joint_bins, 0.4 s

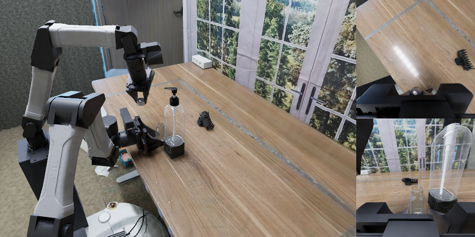R joints 52 134 52 83 59 0, 398 22 21, 99 -13 1, -13 -99 -2, 54. L joints -23 115 111 -79 -25 -71, 378 125 144, 28 35 -90, 76 -65 -2, 31. Camera 97 -627 603, 42 71 -56, 86 -51 0

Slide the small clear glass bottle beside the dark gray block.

138 114 107 127 128 133 186 127 157 133 134 126 89 40
